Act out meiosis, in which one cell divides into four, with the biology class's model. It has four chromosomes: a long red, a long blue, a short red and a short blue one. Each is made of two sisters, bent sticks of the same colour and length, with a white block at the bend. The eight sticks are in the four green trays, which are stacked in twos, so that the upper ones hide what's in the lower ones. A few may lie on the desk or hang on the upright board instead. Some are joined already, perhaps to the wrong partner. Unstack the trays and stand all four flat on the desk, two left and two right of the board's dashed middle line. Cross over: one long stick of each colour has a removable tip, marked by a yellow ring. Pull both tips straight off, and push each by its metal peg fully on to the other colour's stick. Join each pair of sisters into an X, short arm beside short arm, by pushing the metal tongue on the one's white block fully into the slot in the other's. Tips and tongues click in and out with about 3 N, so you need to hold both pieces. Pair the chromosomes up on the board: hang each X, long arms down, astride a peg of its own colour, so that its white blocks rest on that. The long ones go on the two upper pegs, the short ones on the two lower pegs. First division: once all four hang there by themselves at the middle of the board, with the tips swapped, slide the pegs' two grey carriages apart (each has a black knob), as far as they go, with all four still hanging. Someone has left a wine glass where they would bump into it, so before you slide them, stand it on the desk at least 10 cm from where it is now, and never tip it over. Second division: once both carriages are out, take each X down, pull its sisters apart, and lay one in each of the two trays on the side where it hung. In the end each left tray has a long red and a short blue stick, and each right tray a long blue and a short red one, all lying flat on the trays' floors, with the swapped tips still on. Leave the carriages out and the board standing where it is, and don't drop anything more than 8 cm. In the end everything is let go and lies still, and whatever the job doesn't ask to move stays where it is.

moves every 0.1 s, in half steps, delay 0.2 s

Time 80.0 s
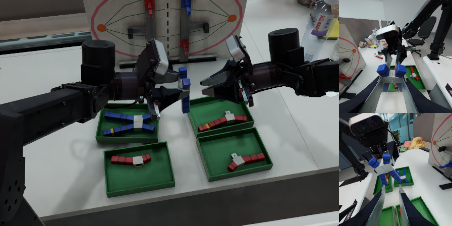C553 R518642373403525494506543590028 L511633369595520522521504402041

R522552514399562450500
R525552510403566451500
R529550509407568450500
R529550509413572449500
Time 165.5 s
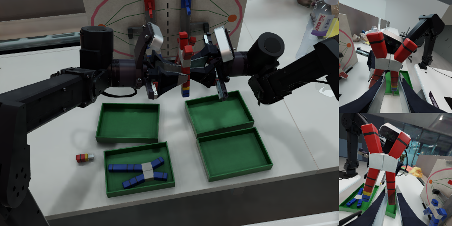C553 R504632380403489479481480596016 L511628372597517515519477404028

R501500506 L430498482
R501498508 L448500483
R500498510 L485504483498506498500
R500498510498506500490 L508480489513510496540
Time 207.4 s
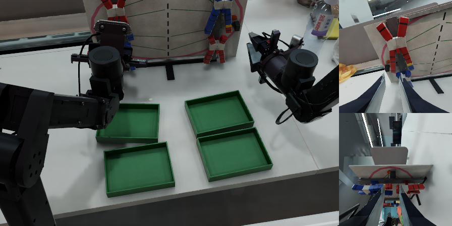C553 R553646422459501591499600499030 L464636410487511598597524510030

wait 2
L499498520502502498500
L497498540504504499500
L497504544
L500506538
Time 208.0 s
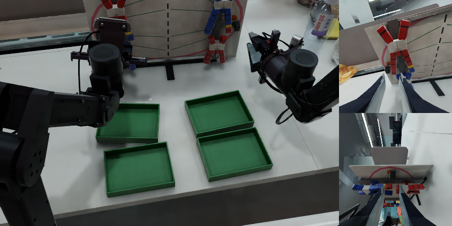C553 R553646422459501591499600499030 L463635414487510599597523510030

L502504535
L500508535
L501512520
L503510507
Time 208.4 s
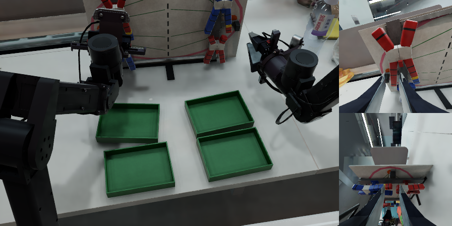C553 R553646422459501591499600499030 L462634421488509599597523510030

L502508502
L504508503
L504508503500504500470
L504510501500502500470
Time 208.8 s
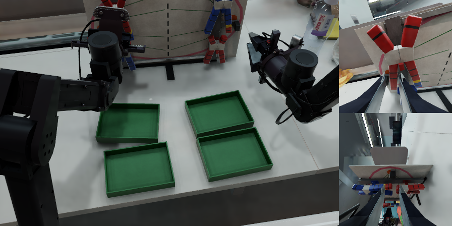C553 R553646422459501591499600499030 L462635421487509599597523510030

L502504500500502500484
L500504500500500500485
L500504500500500500485
L500504500500500500485
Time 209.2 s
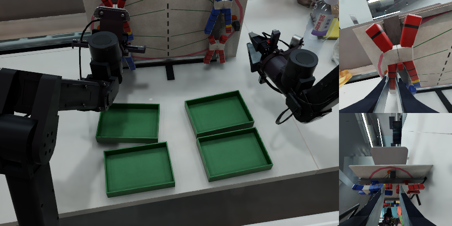C553 R553646422459501591499600499030 L462635422488509599597523509016

L500504500
L500504500
L500490500
L500476498
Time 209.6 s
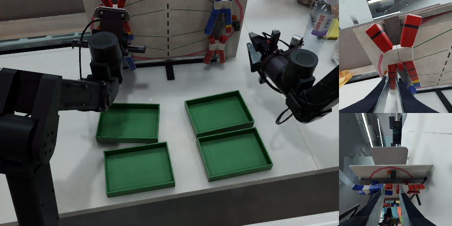C553 R553646422459501591499600499030 L462635422488508599597522509016

L500470500
L500464500
L500464500
L500470500
L500476500
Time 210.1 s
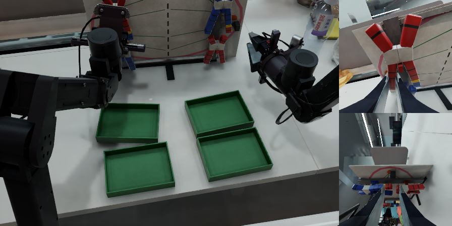C553 R553646422459501591499600499030 L462634422488512599597524509016

L500476500
L500474500
L500474502
L500480502
L500490500
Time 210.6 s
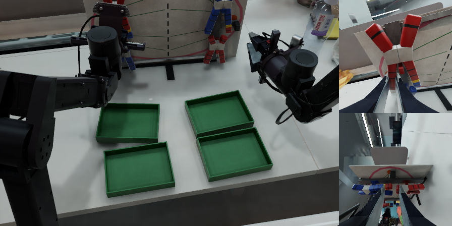C553 R553646422459501591499600499030 L462632422488510599597523509016

L500494500
L500494500
L500496500
hold
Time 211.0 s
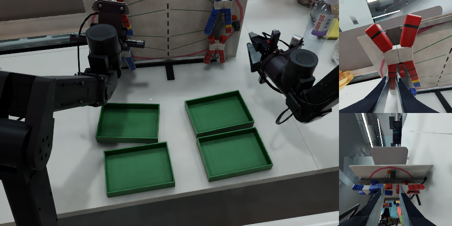C553 R553646422459501591499600499030 L462631422488510599597523509016

hold
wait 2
R470496462512474476500 L503500480
R440494423526448454500 L505500460498496500490
R420490399542430444500 L511504437498498500490
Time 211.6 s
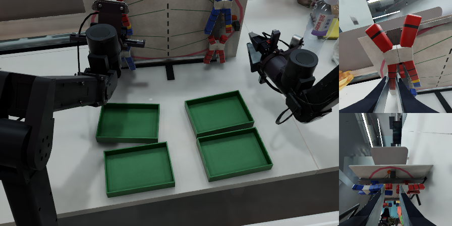C553 R552646420456501590504600501030 L463630421489509599597523509016

R419490395548428443500 L511508425498502500490
R419492393555428449500 L538520421493536505490
R421494393558428455500 L564530420488570510490
R421500391563428464500 L591540418486598512490
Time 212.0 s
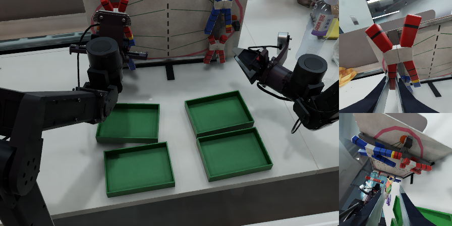C553 R535642399417500556529586542030 L468631405501511599597524496016

R423498392566428471500 L602550414486608512490
R425496392570428482500 L607556411489612506490
R425498392571428488500 L606554404490614500490
R435500404563436497500 L600552403493610495490
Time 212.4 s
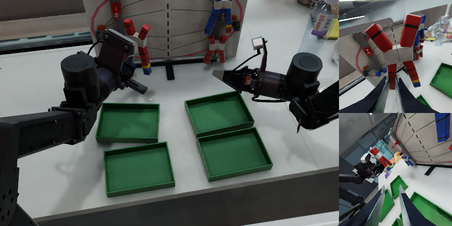C553 R522641381402500518514559579030 L483636392554517582578526443016

R445504418553444501500 L593550404494606489490
R468508450532466501500 L570536425496582487490
R484508473516482501500 L549526441496558487490
R493508493504494499500 L524514468497530493490
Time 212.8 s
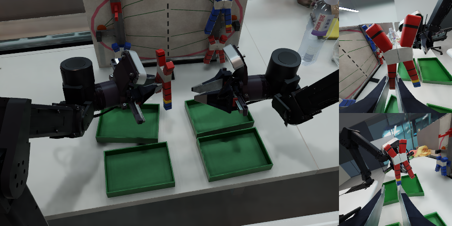C553 R511639365402500481481525595030 L501643375595512529527521406016

R496508499 L509510483496514497490
R498508500 L501508494496506499490
R498506500 L501512494494504499490
R498506500 L501514494494502501490
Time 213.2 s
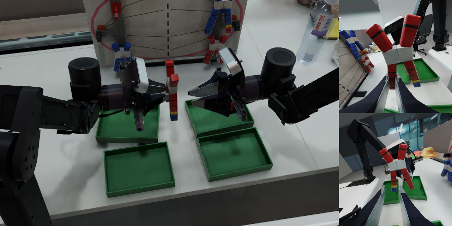C553 R511640364402500479480523595030 L503643373597510522519522404016

R498506500 L501514494494502501490
R498504500 L501512494494502501490
R498504500 L501508496
L501504496
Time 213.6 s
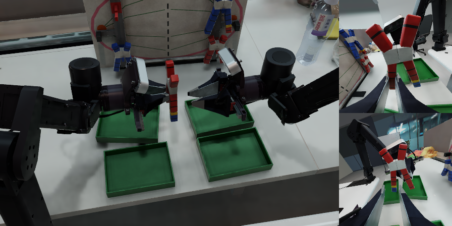C553 R511640364402500479480524595030 L503644373597510521518521404016

hold
hold
hold
hold
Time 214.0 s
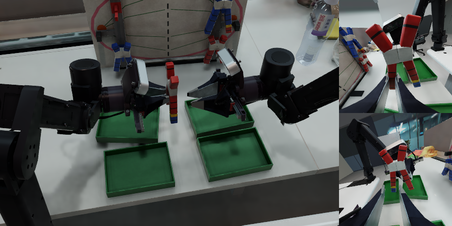C553 R510641364402500479480525595030 L503645372597511520518519404016

R482504497497500504500
R465506494499502508500
R461500493499502506500
R466492498501504504500
R469492501
R470498499
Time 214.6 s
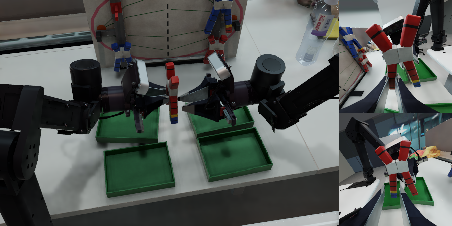C553 R504641362402497478478525594030 L503645372597511520518519404016

R482498501
R493500503
R499500506500502500470
R499500504500502500470
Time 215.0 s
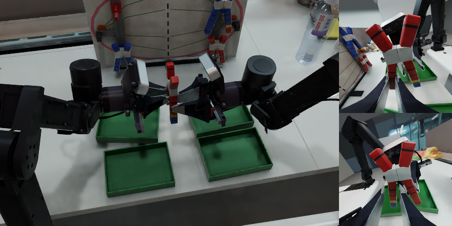C553 R500641361402497479479525594030 L503645372597511520518519404016

R499500504500502500484
R500500502500502500485
R500500502500502500485
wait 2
R503500492
R505500483
R507498473
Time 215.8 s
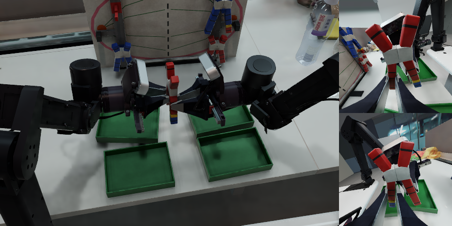C553 R500641362402497480480525595016 L503645372597511520518519403016

R506498466
R507498457502494502490 L495500507
R509500447502490500490 L494500511
R508500453502490500490 L494500511
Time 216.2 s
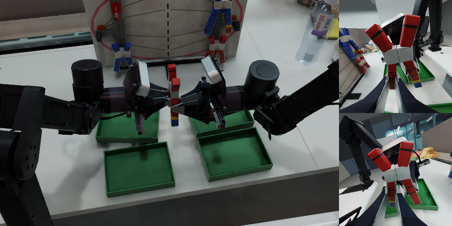C553 R501641359401497484484526595016 L504645370598510517515519403016

R507494473504494503490
R504492487504496503490 L505500495
R501490492 L503502494
R499492494 L503500496
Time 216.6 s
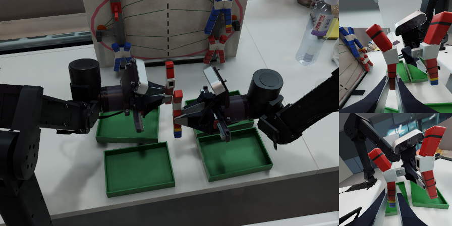C553 R502642353402498481481526595016 L503645373597511521519520404016

R499494494 L503500496
R501494494
R501494494
R501494494
R501494496
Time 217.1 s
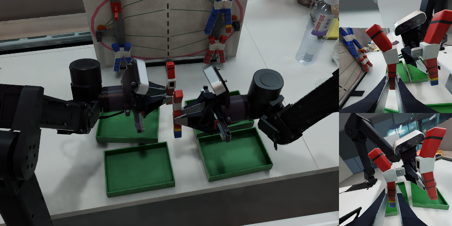C553 R502642353402498481481526595016 L503645372597511520518520404016

R500496498
hold
hold
hold
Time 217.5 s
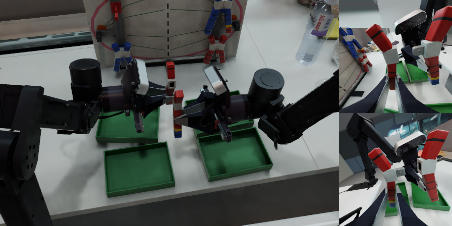C553 R502641352402497480480525595016 L503645372597511520518520404016

hold
R524504502497502495490 L460502495500498500490
R548508504493506493490 L423502489500494500490
R518532491483514469490 L386500491500480500490
R476552476473522447490 L376500491500470500490
R453570466477522421490 L369500492500466500490
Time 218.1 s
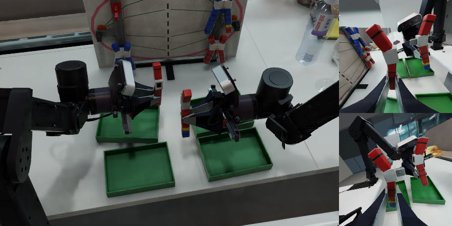C553 R506642351401506485487532594016 L487644371595511529527519406016

R454582470484520406490 L369502494500464500490
R461586467500508392490 L375504495500464500490
R468590462510496384490 L381502494500466500490
R476592459523478378490 L416500494500476500490
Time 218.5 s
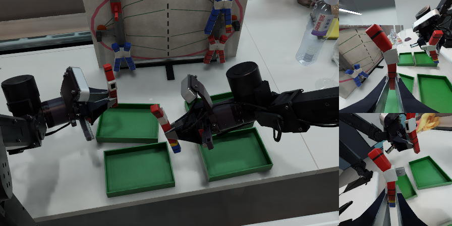C553 R493652345419557491514534593016 L462644371585511552549519415016

R485590457530464373490 L448502495500486498490
R496576463530456385490 L481504495
R508562467530454398490 L492502497
R521538481518470430490
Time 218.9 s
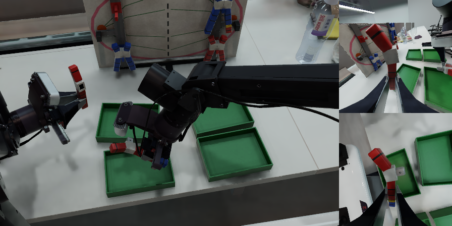C553 R484664339470595494509509599016 L452644371580510560557520420016

R532520491509484459490
R526504502503496480490
R517502505502498490490
R516506501499500492490
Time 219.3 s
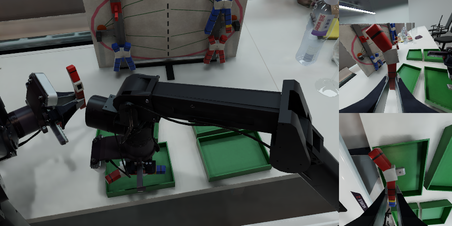C553 R485668336498600501496499600016 L452644370580510560557520420016

R514506500499500494490
R514506500499500494490
R510504500
R506502499
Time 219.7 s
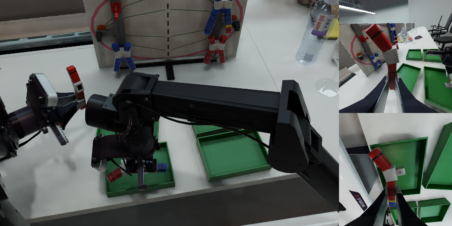C553 R486669336500600501495499600016 L452644370580510559557520420016

hold
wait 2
R500526500
R498550502
R493554503
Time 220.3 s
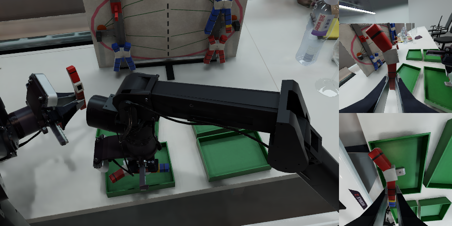C553 R487672336502600500495500600016 L452644370580510559557520420016

R491546505
R493526503
R493510503
R496502501502498502514
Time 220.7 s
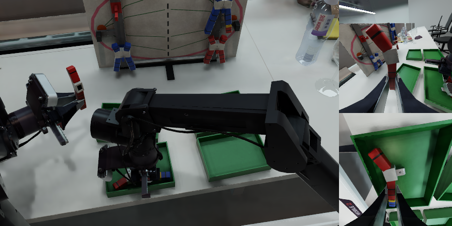C553 R487679336502600500495500600016 L452644370580510559557520420016

R498502502500498500508
R498500500500500500505
hold
hold
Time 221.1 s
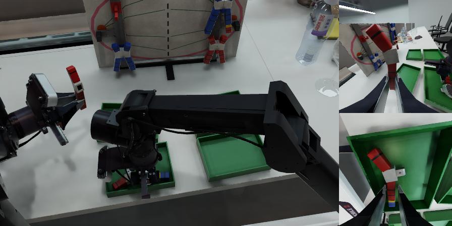C553 R486679337502600501494499600024 L452644370580510559557520420016

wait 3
R501466504502502502500
R503432509503504505500
R521422542515518519506
R540426576525534533506
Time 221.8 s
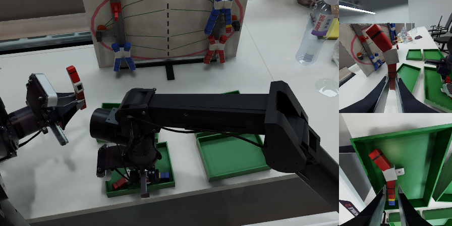C553 R487673337499600502496498600024 L452644370580510559557520420016

R546440611535548546500
R544446625541556556500
R541446627543558560500 L514520513484492520490
R540442624544558562500 L528542525467482539490
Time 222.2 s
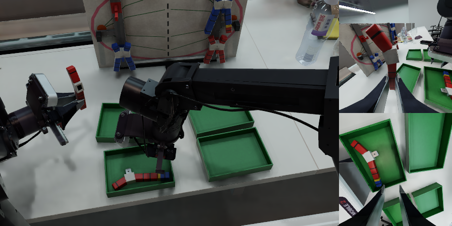C553 R497664353481596522523483596029 L452644370580510559557520420016

R541440627544560564500 L536560528455484563490
R543438627542560564500 L532568526450492577490
R545434627542560566500 L529568519450510591490
R549430626543560566500 L528570515447522596490
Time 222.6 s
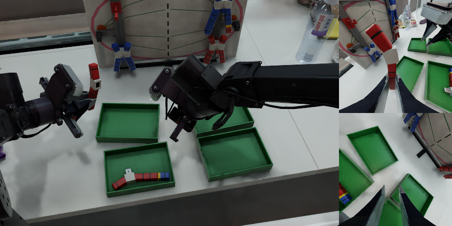C553 R508656375464576555563477574029 L459652376566548558556520419016

R551428626545560569500 L523570510448540605490
R554426625545558571500 L521566508449554609490
R556428621547554571500 L514554502454560602490
R559434616545552569500 L507544495460560593490
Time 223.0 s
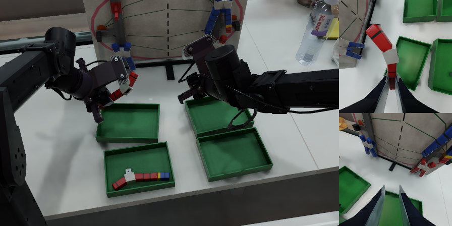C553 R518646398467543584592493540029 L466664382529593524521518404016

R548442587537540555500 L493524491473540560490
R536450563529530542500 L488510488484522534490
R515462531518516525500 L483496491493508515490
R508478512510506514500 L489494494496504510490
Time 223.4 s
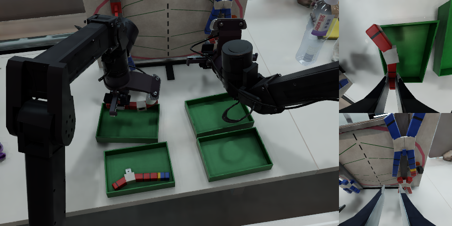C553 R527639416482515597597518515029 L469670383494600503488502401016

R503486505505502507500 L493496495497504506490
R502488502505502505500 L493496495497502506490
R502490502 L493496495497502506490
R504490503 L493496495
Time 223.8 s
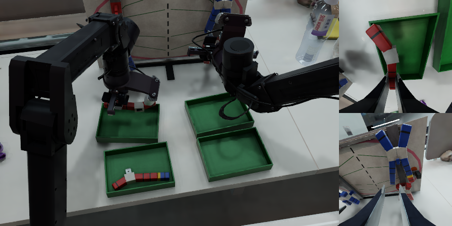C553 R528637417484512598597522513029 L468670383493600503487502401016

R502494502 L497498495
hold
hold
hold
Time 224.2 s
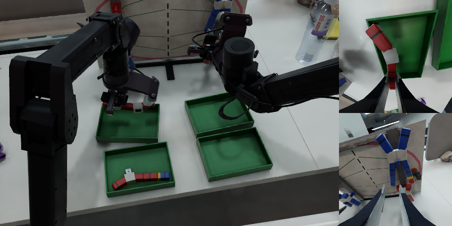C553 R528636417485510598596523513029 L467669382491600502486500401016

hold
hold
R499498520500502502500 L504524503
R495498540501504504500 L507548505
R495502542 L505558505
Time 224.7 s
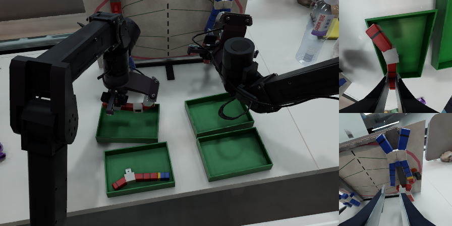C553 R528636418485509598596524512029 L467670382490600502486500401016

R496506536500500502500 L503552505
R492502533 L501528504
R491502531 L501510504
R493504517 L500502502502500498514
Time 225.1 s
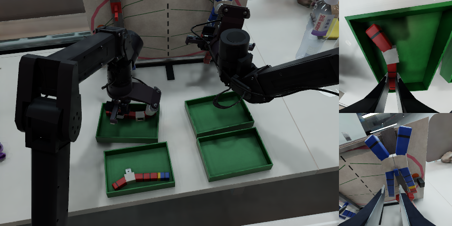C553 R527636427487508599596526510029 L468679382490599501486499401016

R495506505 L500502502502500498508
R496504501 L500502502502500498505
R496502499
R496502499
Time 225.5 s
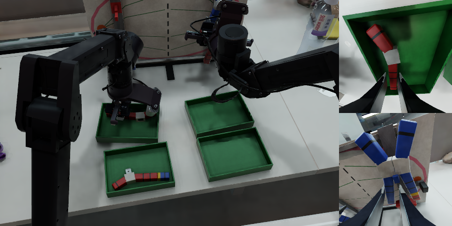C553 R527636429487508599596526510029 L468680382490600502485501401024

R496504499
hold
hold
R500500500500500500471 L502468498
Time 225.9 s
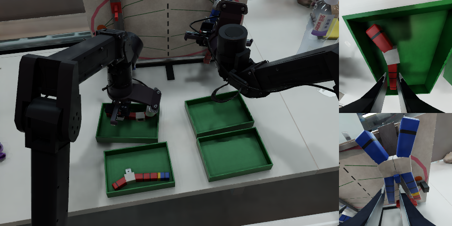C553 R527636429487508599596526511029 L468680382491600502485501401024

R500500500500500500471 L500434498
R500500500500500500484 L500436500
R500500500500500500485 L500458498
R500486500500500500485 L501486496
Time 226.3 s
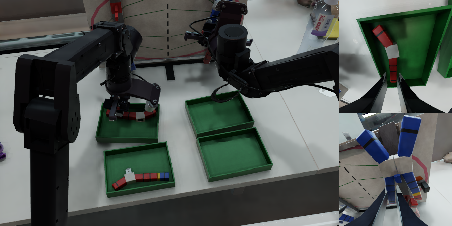C553 R527636429486508599596526511016 L468671383491600503485501401024

R500472500 L500492498
R500466498 L502494500
R500460498 L502494500
R500468500 L502494502
